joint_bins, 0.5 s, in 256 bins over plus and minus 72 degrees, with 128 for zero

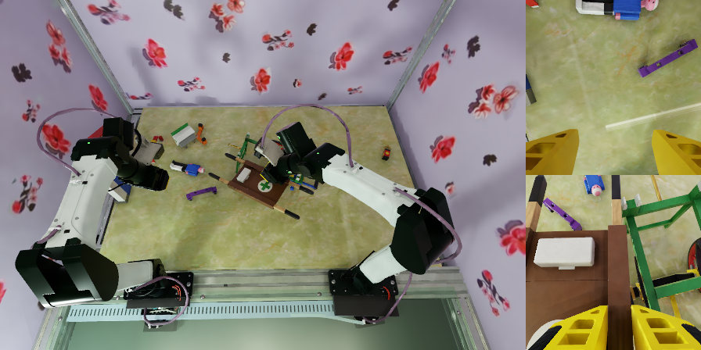R joints 39 90 70 -32 -14 -16, 305 -23 171, 32 55 -77, 85 -52 -2, 17. L joints 4 76 71 -70 5 18, 265 315 185, 25 -6 -97, -24 -97 0, 54. Camera -106 -5 847, 50 -1 -86, -1 -100 0

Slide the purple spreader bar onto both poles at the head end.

105 153 153 129 129 130 0 128 128 128 128 128 128 145
